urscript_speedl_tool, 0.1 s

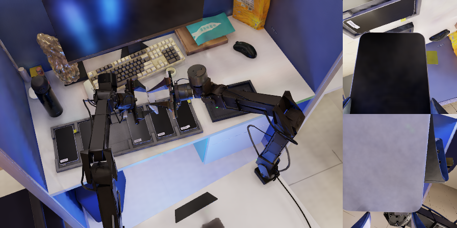R -79 945 635, -98 18 -8, 14 33 -93, 41. L -86 1024 673, 77 54 34, -18 -33 93, 76. Camera 1209, -1 86 52, 100 1 0

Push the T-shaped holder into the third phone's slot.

speedl(in_tool([0.001, -0.011, -0.002, 0.02, -0.01, 0.01]), a=5) # right
rq_move(136) # right
speedl(in_tool([0.005, -0.001, 0.000, 0.00, 0.00, 0.00]), a=5) # left
rq_move(75) # left
